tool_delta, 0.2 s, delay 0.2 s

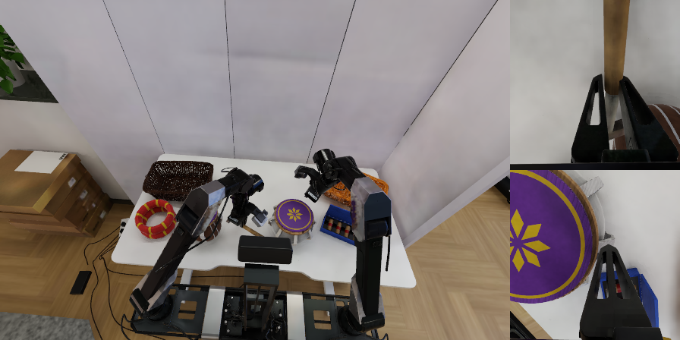R 227 750 511, -28 94 19, 58 0 82, 0. L -28 825 422, 6 99 -15, -58 -9 -81, 15. Camera 928, 2 76 65, 100 -2 0

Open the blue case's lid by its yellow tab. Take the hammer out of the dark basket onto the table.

R500500500500500500500 L518562563476505455485
